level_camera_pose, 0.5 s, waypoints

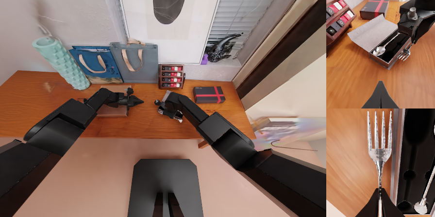R 50 600 295, 1 100 -2, 46 2 89, 4. L -130 546 365, 90 40 18, 19 1 -98, 0. Base. Camera 649, 0 86 50, 100 -1 0
R513650324501600498546502589004 L467637341590540518519501402000 B500500500

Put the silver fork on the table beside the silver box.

R509654311501600497545502589000
